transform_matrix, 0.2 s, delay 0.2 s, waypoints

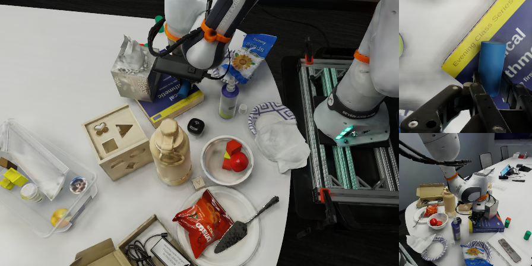R 472 -99 65, 1 3 -100, 97 -25 0, 28. Camera 398 478 848, 2 -45 -89, -100 -5 0
matrix: 0.246 0.969 0.008 0.472 0.969 -0.246 0.035 -0.099 0.036 -0.001 -0.999 0.065; gripper: 0.028

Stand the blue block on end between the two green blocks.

matrix: 0.240 0.971 0.010 0.471 0.970 -0.240 0.036 -0.099 0.037 0.001 -0.999 0.063; gripper: 0.041
